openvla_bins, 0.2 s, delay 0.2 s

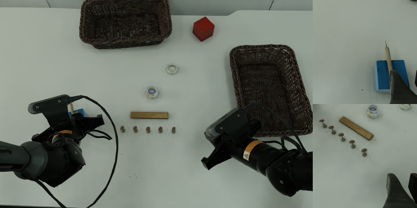R 139 72 675, -42 -20 88, 80 -55 25, 19. L -219 36 706, -21 -32 92, 95 -30 11, 24. Camera 751, -3 -45 -90

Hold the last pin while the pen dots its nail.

128 128 128 128 128 128 52 125 128 131 127 126 127 62
